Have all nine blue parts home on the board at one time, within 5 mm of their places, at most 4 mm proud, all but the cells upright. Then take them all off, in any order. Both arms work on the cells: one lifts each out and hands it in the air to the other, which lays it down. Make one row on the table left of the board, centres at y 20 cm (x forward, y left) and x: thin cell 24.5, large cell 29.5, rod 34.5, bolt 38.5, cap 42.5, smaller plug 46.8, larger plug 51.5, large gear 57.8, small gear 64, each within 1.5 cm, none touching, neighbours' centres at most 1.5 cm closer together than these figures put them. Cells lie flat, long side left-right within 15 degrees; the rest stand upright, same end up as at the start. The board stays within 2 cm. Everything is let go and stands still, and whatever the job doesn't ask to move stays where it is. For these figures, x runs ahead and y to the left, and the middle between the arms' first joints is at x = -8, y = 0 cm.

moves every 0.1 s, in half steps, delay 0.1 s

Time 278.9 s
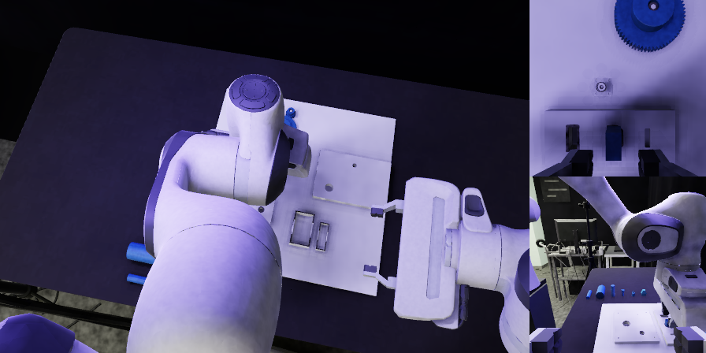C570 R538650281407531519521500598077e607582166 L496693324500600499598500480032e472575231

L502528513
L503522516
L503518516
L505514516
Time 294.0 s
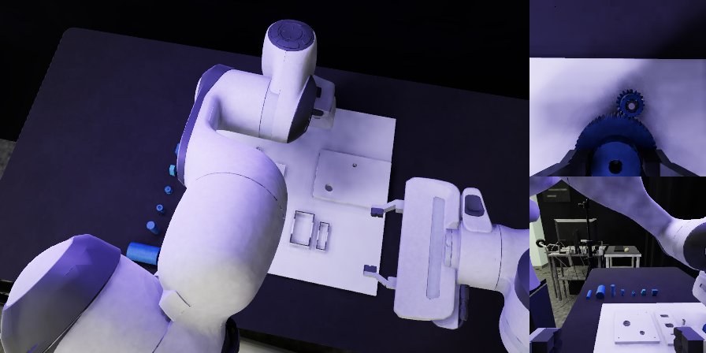C570 R538650281407531519521500598077e607582166 L510695351500600500598500480033e470598248

L425426498
L398440500
L384456497
L412466494
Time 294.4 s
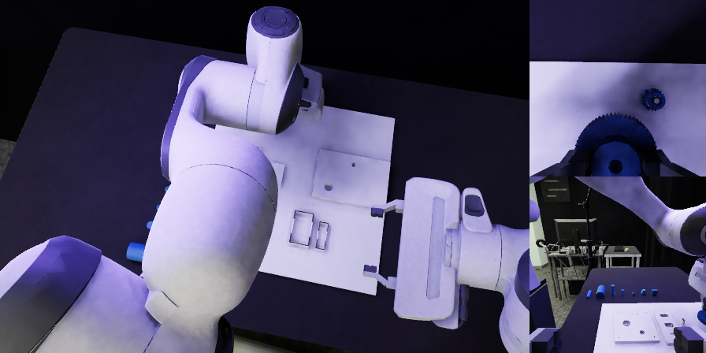C570 R538650281407531519521500598077e607582166 L501690352499600500598501481033e469592247

L421472492
L422472495502504494490
L411472495502504494490
L427470498502504494490
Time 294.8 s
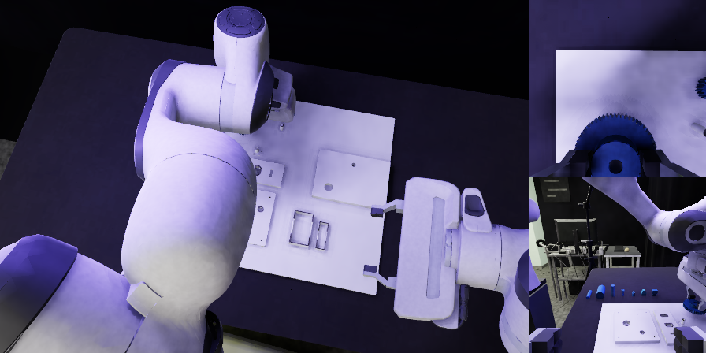C570 R538650281407531519521500598077e607582166 L488690352497600499598503481033e467587247

L425468498502504492490
L423468499502504492490
L414468500502502492490
L431468499503502490490
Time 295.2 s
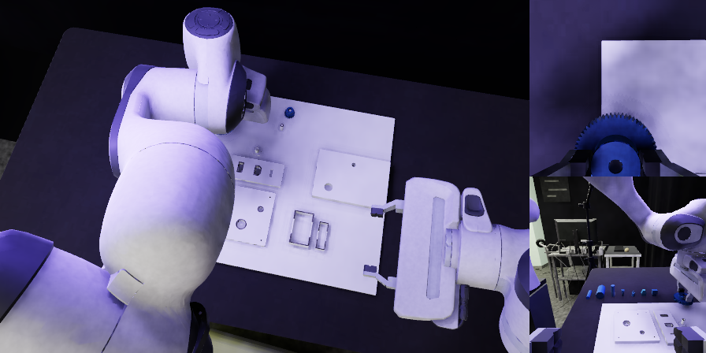C570 R538650281407531519521500598077e607582166 L475691352496600499598504480033e464584248

L431478499503502490490
L437486499503502490490
L439490500503502490490
L452490500503502490490
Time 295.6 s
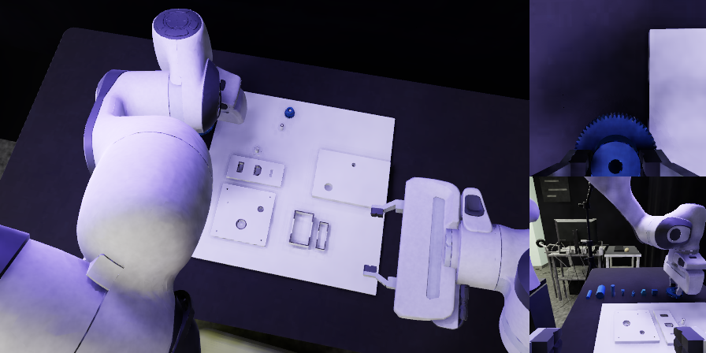C570 R538650281407531519521500598077e607582166 L464692353495600499598504480033e462583250

L470496501504502489490
L489500503504502489490
L499502504504502489490
L503502505505502491490
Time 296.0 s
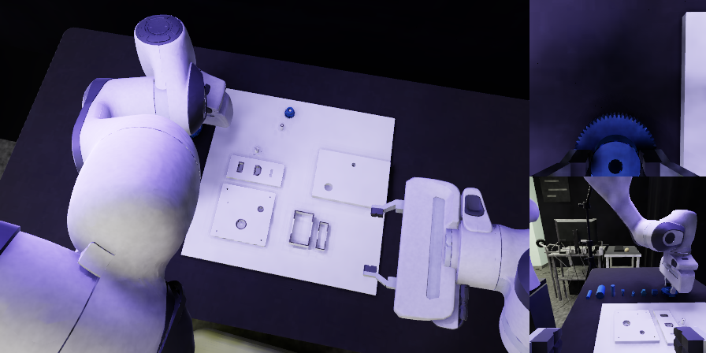C570 R538650281407531519521500598077e607582166 L458695352496600498598503480033e460583251

L502500507504502493490
L501502511504502493490
L500504513504502493490
L500500515506502494490
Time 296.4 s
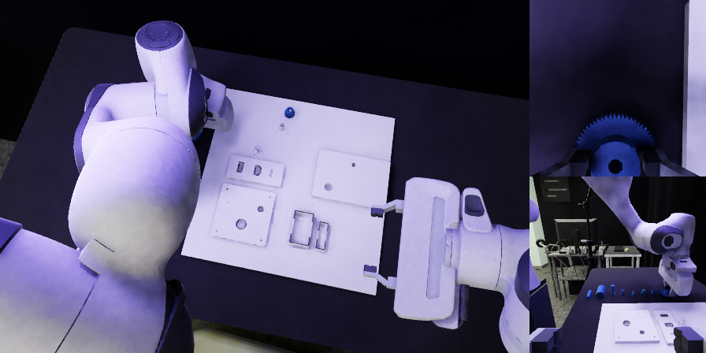C570 R538650281407531519521500598077e607582166 L459698351497600498598502480033e460583252

L499494516506502494490
L500494515506502494490
L500494515506502494490
L500494515506502494490
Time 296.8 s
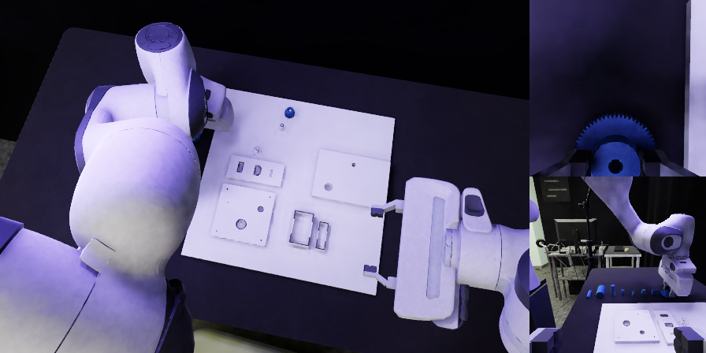C570 R538650281407531519521500598077e607582166 L459698351497600498598502480033e460584252

L498494514504502495490
L499494510
L500494508
L502496507
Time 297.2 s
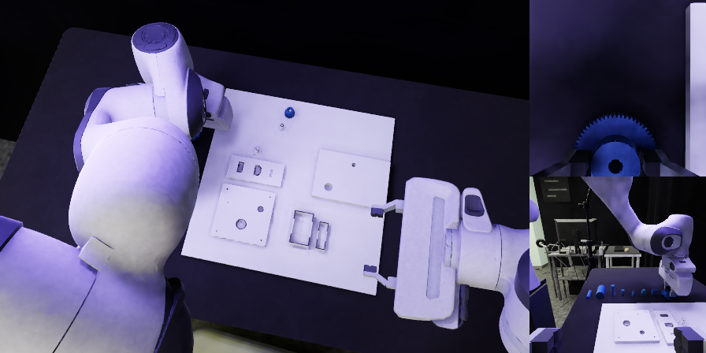C570 R538650281407531519521500598077e607582166 L458698352499600499598501480033e460584252

L503498505
L503500505
L503502505
L503504505
L503502505
L503502505
L503502505
L503502505
L503502505
L503502503
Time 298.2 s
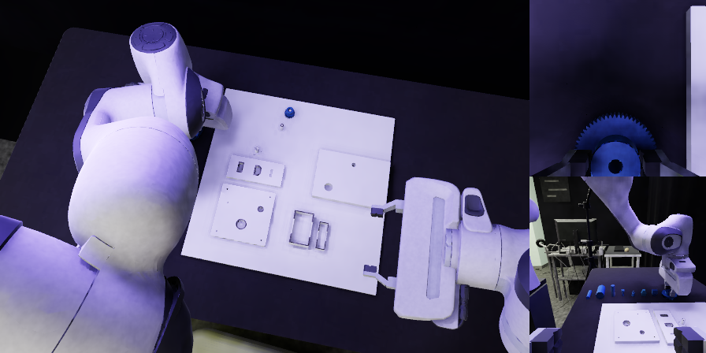C570 R538650281407531519521500598077e607582166 L458698352500600500598500479033e460584252

hold
hold
hold
hold
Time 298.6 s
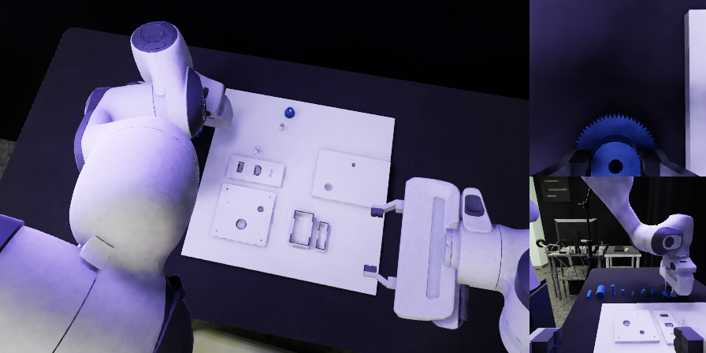C570 R538650281407531519521500598077e607582166 L459698353500600500598500479033e460584253

L500500500
hold
L500500500500498500520
L500500500500498500520
L498500499500498500520
L500498500
L500494500
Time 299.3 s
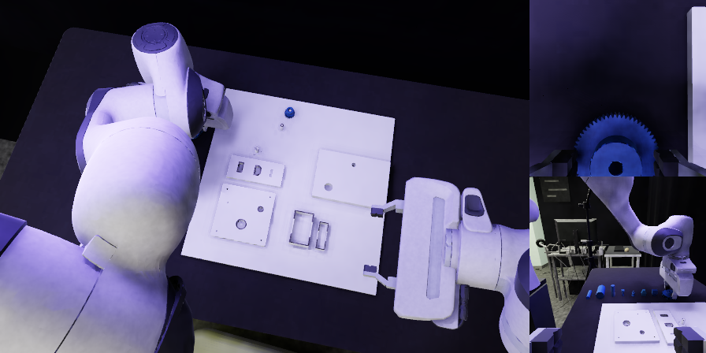C570 R538650281407531519521500598077e607582166 L458699353500600500598500479053e460585253

L500492500
L500492500
L499478496
L498464493
L511436493
L524410491
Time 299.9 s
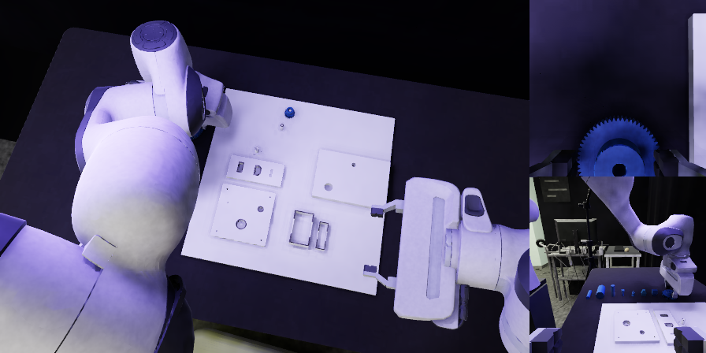C570 R538650281407531519521500598077e607582166 L458698354500600501598501480053e460584252

L555420490498500499487
L579442489497502501487
L593470491
L568490492496502505506
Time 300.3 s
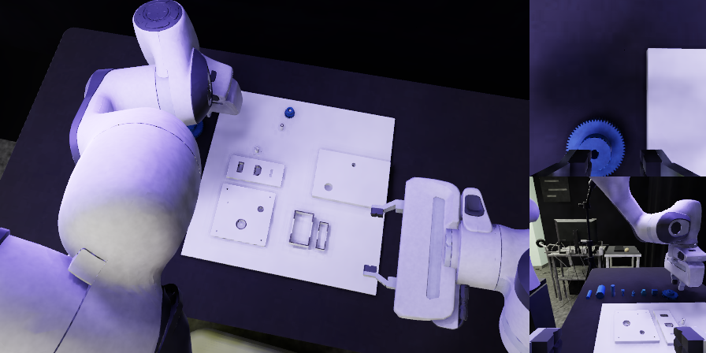C570 R538650281407531519521500598077e607582166 L466688355503600501598497480035e460581250

L566500497498502508500
L568508504498502508500
L579510510499502510500
L563510507499502510500
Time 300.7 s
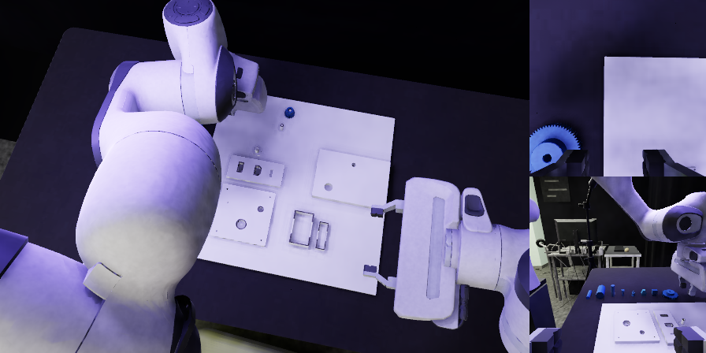C570 R538650281407531519521500598077e607582166 L478686355504600500598496480037e463582249

L568510509499502510500
L572510510499502510500
L582508513500502508500
L565506512501502509500
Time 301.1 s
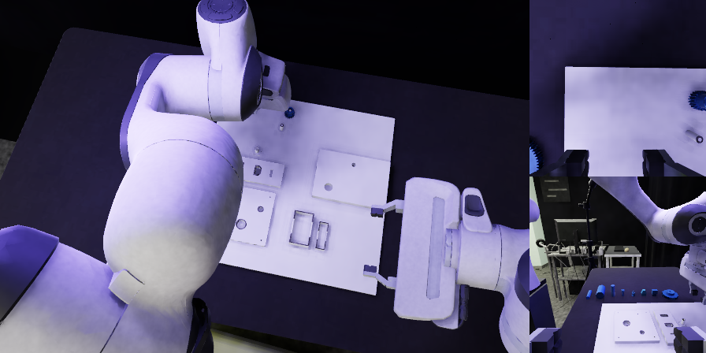C570 R538650281407531519521500598077e607582166 L490687356504600500598496481037e465587249

L567508513501502509500
L571508514501502511500
L581506515501502509500
L584510518501502509500
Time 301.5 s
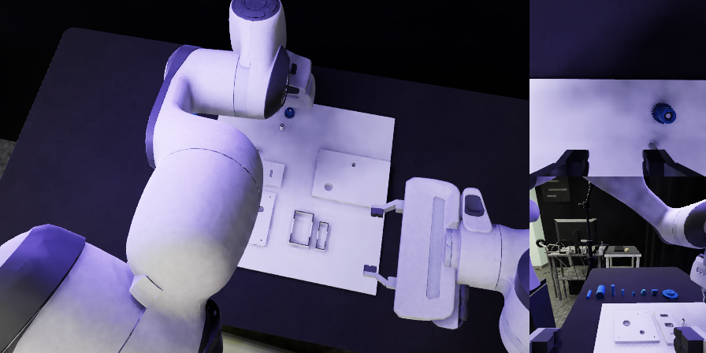C570 R538650281407531519521500598077e607582166 L501687357504600500598496480037e466593250

L576514519501502509500
L555514519501502509500
L529522520502502507500
L514526517502500507500
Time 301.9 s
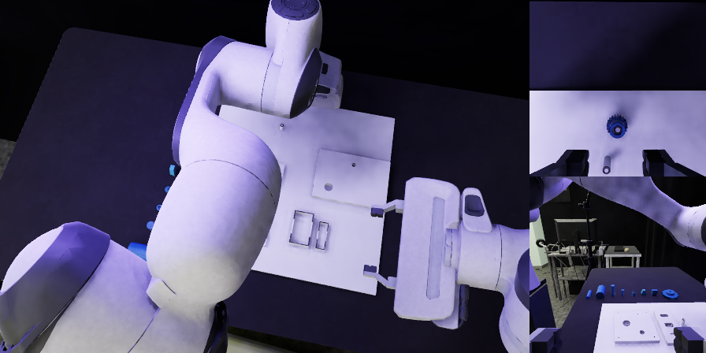C570 R538650281407531519521500598077e607582166 L513688358502600499598498480037e467602253

L502530513
L497528510
L498524508
L498520506
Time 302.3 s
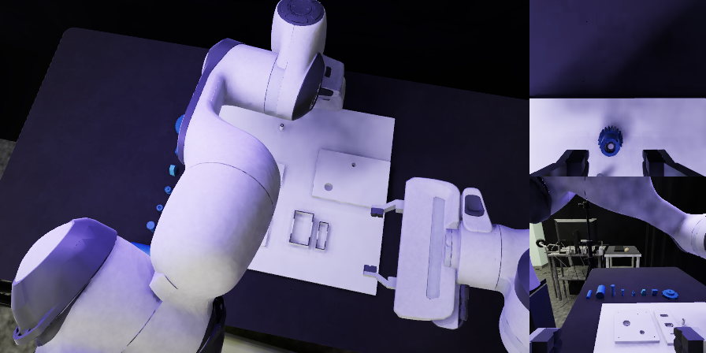C570 R538650281407531519521500598077e607582166 L515693359502600500598498480037e465607255

L498518506
L498516506
L498516506
L498510506
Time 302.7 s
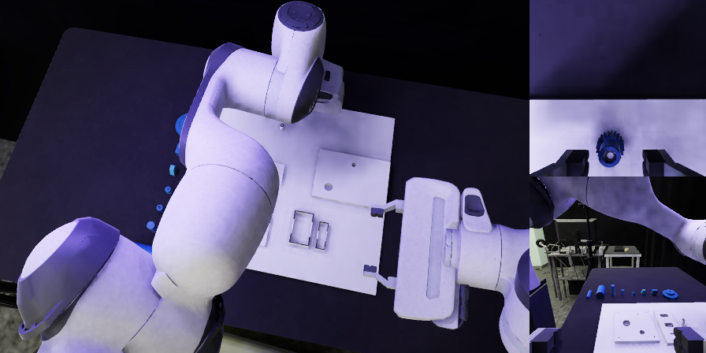C570 R538650281407531519521500598077e607582166 L515696359501600499598498480037e465610255

L498506506
L498502506
L498500506
L498498506
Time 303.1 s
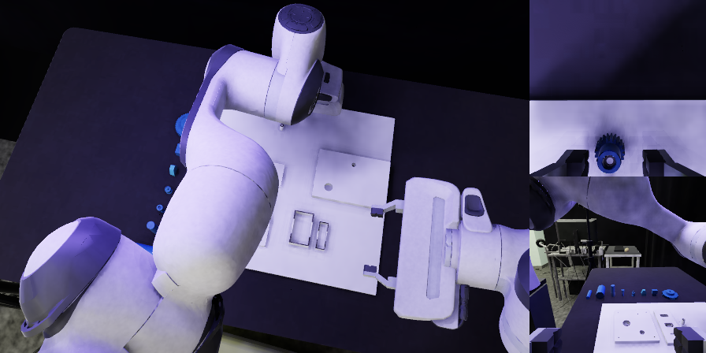C570 R538650281407531519521500598077e607582166 L515697359501600499598499480037e465611256

L496498505
L497500503
hold
hold
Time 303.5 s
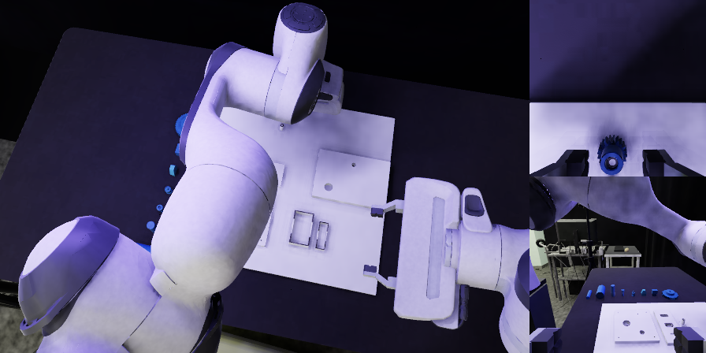C570 R538650281407531519521500598077e607582166 L514696360500600500598500480037e464611256

hold
L502500501501500498462
L502500501501500498462
L502500501501500498477
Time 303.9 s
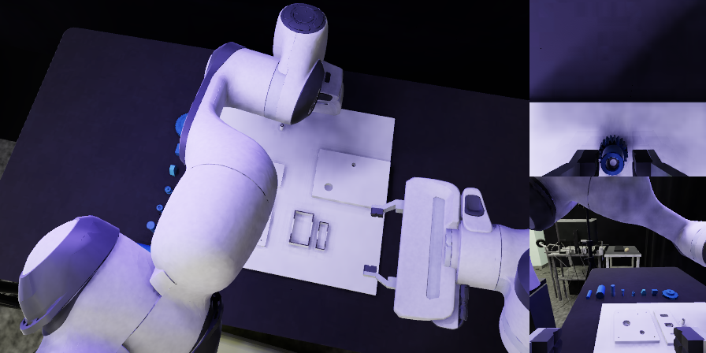C570 R538650281407531519521500598077e607582166 L514697360499600500598501480019e464611256

L502500501501500498485
L502500501501500498485
L502500501501500498485
L502502501
L502504501
L502504501
L502504501
L502504501
L502504501
L502504501
L502504501
L502504501
L502504501
L499498497
L497492495
L497484495
L496474492
L496466492
L496458492
L496448492
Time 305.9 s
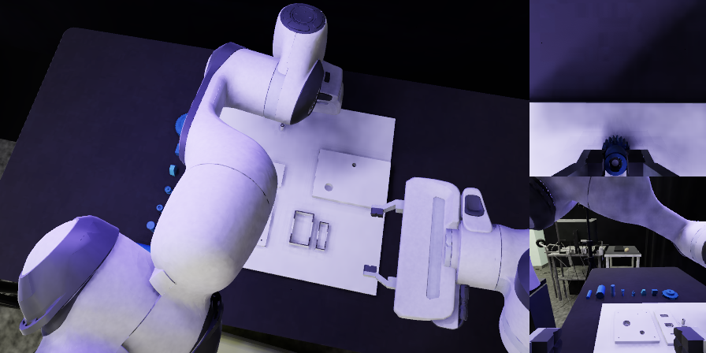C570 R538650281407531519521500598077e607582166 L514696360500600500598500480014e464611256

L496440492
L471434497
L448430500
L417444504
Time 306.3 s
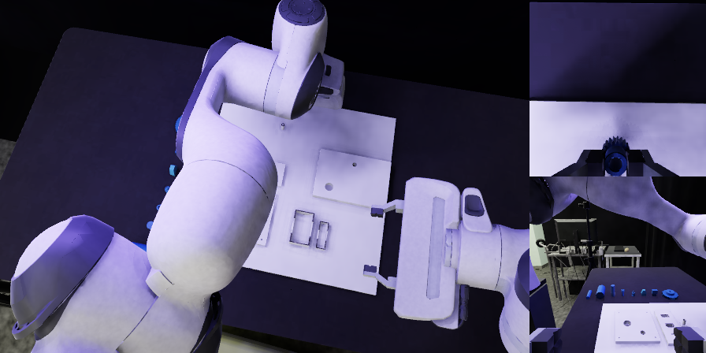C570 R538650281407531519521500598077e607582166 L514691361501600501598499481015e464607255

L398464500495504503490
L389484493495504503490
L412494487493504502490
L412496485494502500490
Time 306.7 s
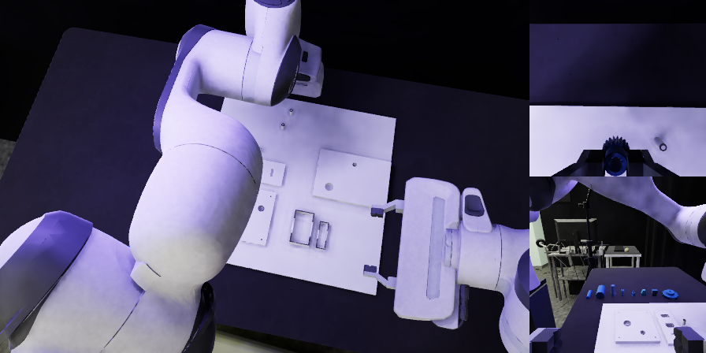C570 R538650281407531519521500598077e607582166 L501687365500600502598501481015e463600255

L411494489
L402490492
L417488491
L415486490495502496490
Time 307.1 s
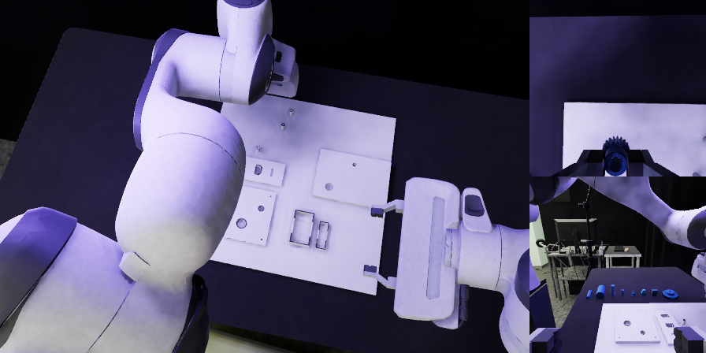C570 R538650281407531519521500598077e607582166 L489689366498600502598502481015e462597256

L413486490495502496490
L404488491495502494490
L422488488495502494490
L419496490495502494490
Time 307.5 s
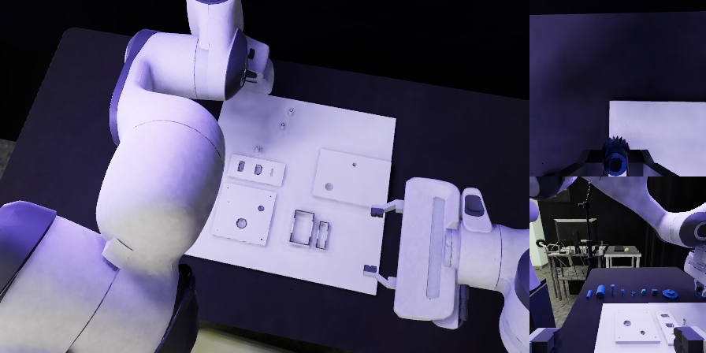C570 R538650281407531519521500598077e607582166 L479689368497600502598503481015e459595257

L426500489495502494490
L428504488495502494490
L439502487495502494490
L459510485497502495490
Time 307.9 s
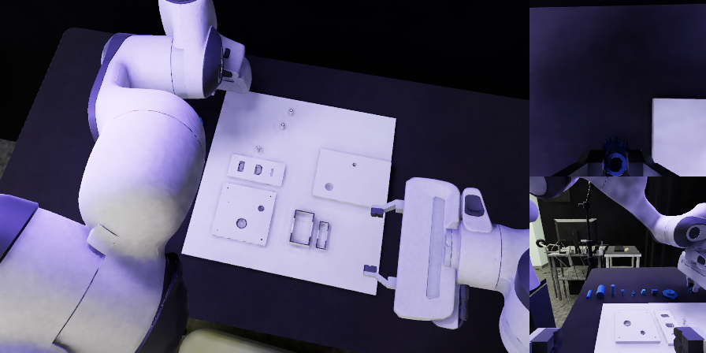C570 R538650281407531519521500598077e607582166 L466691369497600501598503481015e457594259

L476514484497502495490
L488518484498502493490
L495520484497502495490
L493520487497504495490
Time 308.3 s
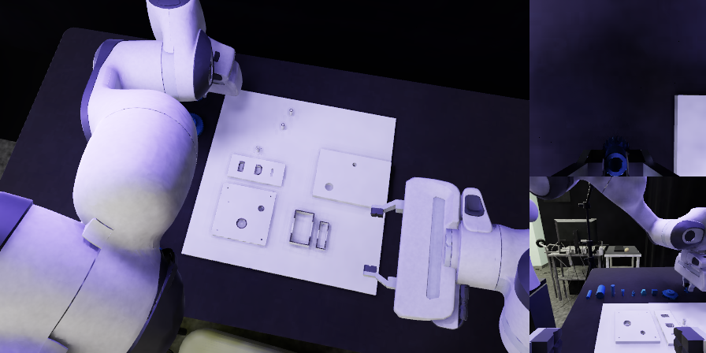C570 R538650281407531519521500598077e607582166 L463693369498600501598503481015e456594260

L491520489497504495490
L490520491
L490514493
L492508493
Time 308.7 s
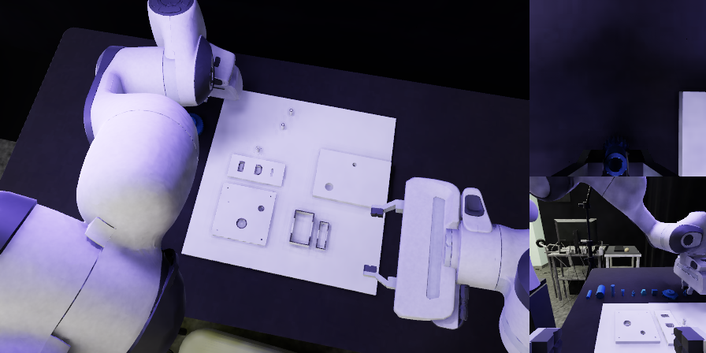C570 R538650281407531519521500598077e607582166 L463697368498600501598502480015e456595260

L494502494
L495498494
L495498494
L493498496
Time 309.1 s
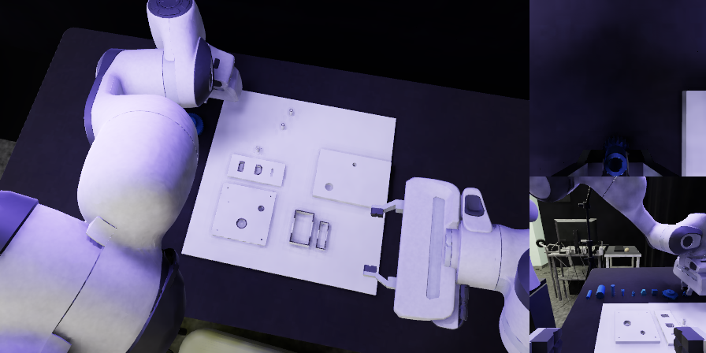C570 R538650281407531519521500598077e607582166 L463698368499600501598501480015e456596260

L494498494
L494500494
L495500494
L499500496
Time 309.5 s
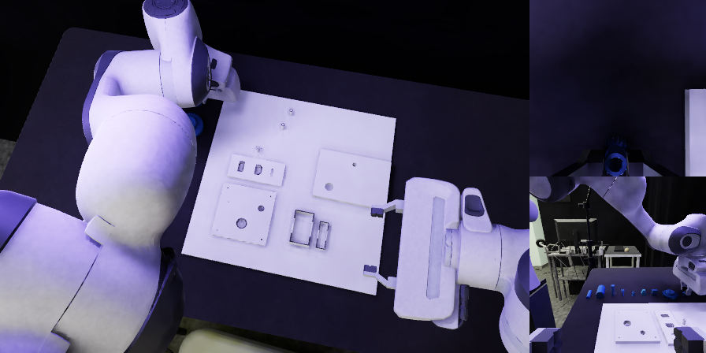C570 R538650281407531519521500598077e607582166 L462698368500600501598500479015e455596260

hold
L501500496
L501502496
L501502496
L501502496
L501502496
L501502496
L501502496
L501502496
hold
L501502496
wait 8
L500500500
L499498502
L499498502500498500524
L499498502500498500524
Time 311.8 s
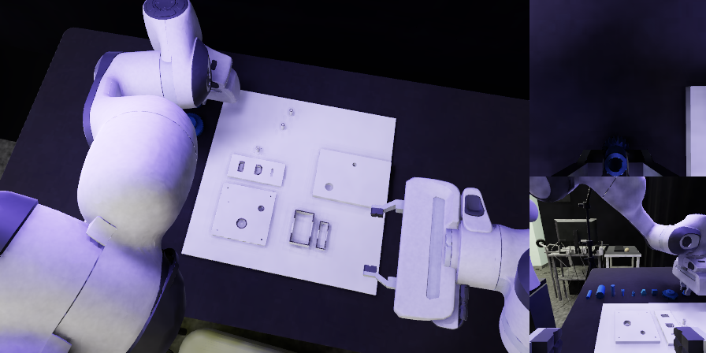C570 R538650281407531519521500598077e607582166 L462698368500600500598500479015e456595260

L499498502500498500523
L500496506
L501492509
L501492509
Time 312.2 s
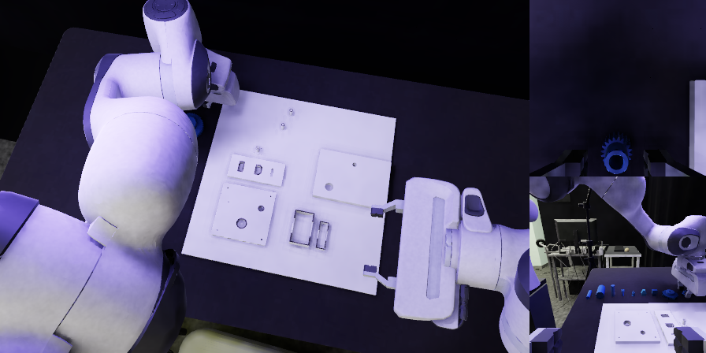C570 R538650281407531519521500598077e607582166 L461699367500600499598500479039e456595260

L501492509
L502484507
L503476505
L502456501
L503438499
L502430494
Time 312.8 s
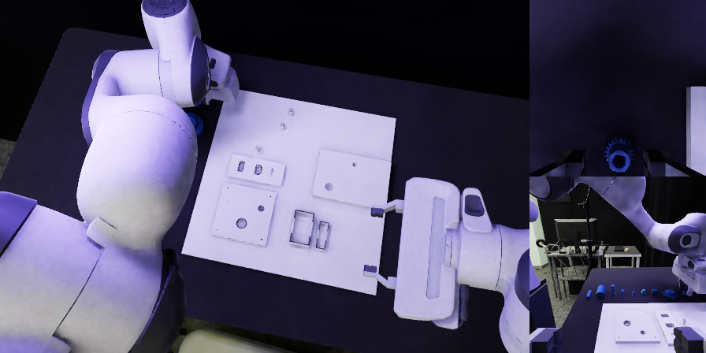C570 R538650281407531519521500598077e607582166 L461696368500600501598500479039e456594260

L499428489
L497442484
L495458482
L494478479
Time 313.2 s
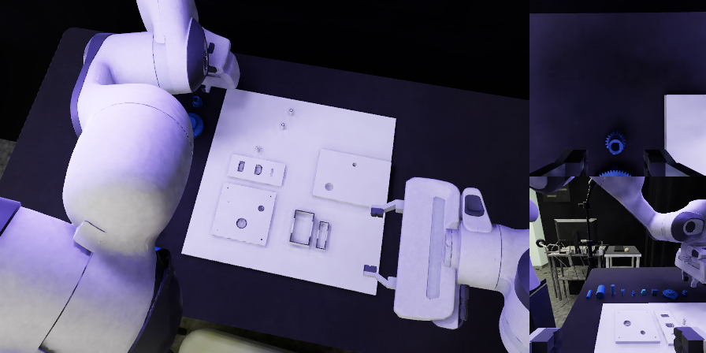C570 R538650281407531519521500598077e607582166 L462687370501600502598499480039e456590258

L493490481
L491496481496500505500
L493496483496500505500
L492494485
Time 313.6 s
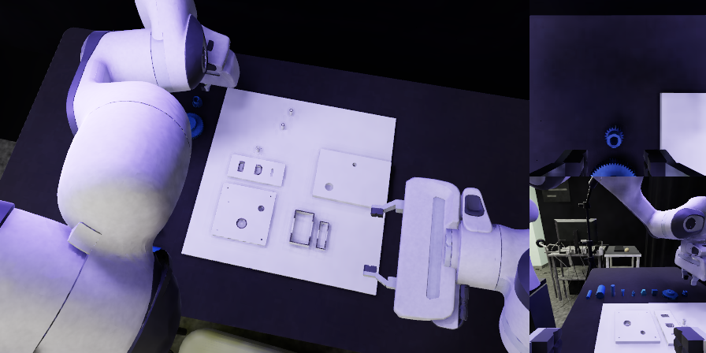C570 R538650281407531519521500598077e607582166 L463685369502600502598499480039e456589258

L492494487
L493492487
L495492490
L498494493
